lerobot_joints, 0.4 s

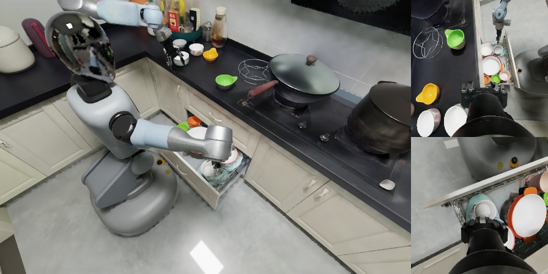R joints -127 -29 47 100 -29 23 -16, 341 -358 262, 3 20 -98, 37 91 20, 20. L joints 88 55 -75 -98 -66 29 57, 485 91 712, 22 -29 -93, -96 8 -26, 66. Camera -108 -725 1334, 43 43 -79, 72 -70 1
{"right_j1.pos": -126.6, "right_j2.pos": -29.3, "right_j3.pos": 46.5, "right_j4.pos": 100.0, "right_j5.pos": -28.6, "right_j6.pos": 22.6, "right_j7.pos": -15.5, "right_grip.pos": 19, "left_j1.pos": 87.9, "left_j2.pos": 54.8, "left_j3.pos": -74.6, "left_j4.pos": -97.6, "left_j5.pos": -65.7, "left_j6.pos": 28.7, "left_j7.pos": 57.2, "left_grip.pos": 63}

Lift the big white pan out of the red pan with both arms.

{"right_j1.pos": -125.9, "right_j2.pos": -29.8, "right_j3.pos": 47.2, "right_j4.pos": 103.7, "right_j5.pos": -29.2, "right_j6.pos": 17.9, "right_j7.pos": -17.7, "right_grip.pos": 20, "left_j1.pos": 83.8, "left_j2.pos": 53.9, "left_j3.pos": -72.0, "left_j4.pos": -106.7, "left_j5.pos": -69.6, "left_j6.pos": 27.8, "left_j7.pos": 52.3, "left_grip.pos": 64}
